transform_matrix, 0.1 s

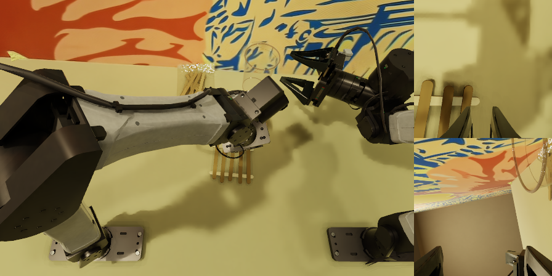R 350 -119 184, 46 89 -2, -19 7 -98, 64. L 238 -40 54, 27 -34 -90, 9 -92 37, 17. Camera -13 70 587, 43 0 -90, 0 -100 1
right matrix: 0.869 -0.191 0.457 0.350 -0.452 0.071 0.889 -0.119 -0.202 -0.979 -0.025 0.184; gripper: 0.064
left matrix: 0.958 0.094 0.270 0.238 0.186 -0.923 -0.338 -0.040 0.217 0.374 -0.902 0.054; gripper: 0.017

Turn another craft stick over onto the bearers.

right matrix: 0.871 -0.162 0.465 0.358 -0.459 0.075 0.885 -0.123 -0.178 -0.984 -0.009 0.194
left matrix: 0.950 -0.052 0.309 0.218 0.000 -0.986 -0.166 -0.041 0.313 0.158 -0.937 0.053
